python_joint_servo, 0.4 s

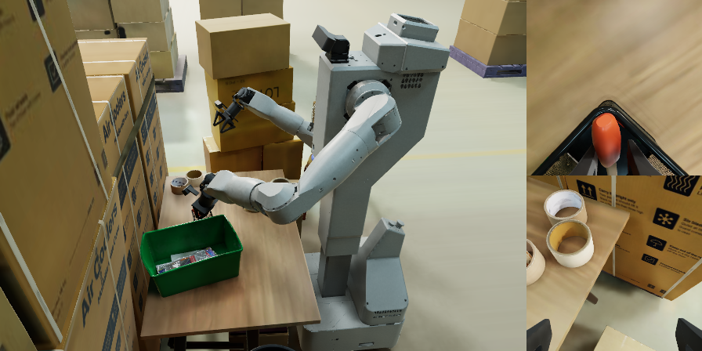R joints 1 -17 -33 105 28 -41 76, 526 -485 221, 70 31 -65, 41 -91 0, 79. L joints 64 34 -95 -87 98 41 -30, 623 26 79, 33 -22 -92, -56 -83 0, 20. Camera 502 1334 1161, -9 -82 -56, -99 11 0
right.servo_j([0.017, -0.293, -0.578, 1.834, 0.481, -0.721, 1.328])
right.gripper.move(0.079)
left.servo_j([1.121, 0.596, -1.660, -1.512, 1.709, 0.711, -0.528])
left.gripper.move(0.020)

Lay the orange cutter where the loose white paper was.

right.gripper.move(0.080)
left.servo_j([1.121, 0.596, -1.660, -1.512, 1.708, 0.711, -0.528])
left.gripper.move(0.012)
